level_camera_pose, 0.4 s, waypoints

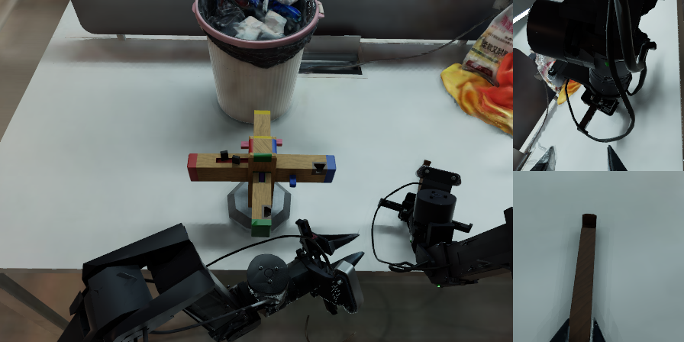R 361 705 438, 31 50 81, 93 0 -36, 12. L 180 624 291, 87 -1 49, 34 71 -61, 31. Camera 716, 2 81 58, 100 -2 0
R590676359531550581593500464012 L545656323587499549534571439031

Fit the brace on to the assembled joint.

R588668358524555580596499472000 L545656323587499549535571439030
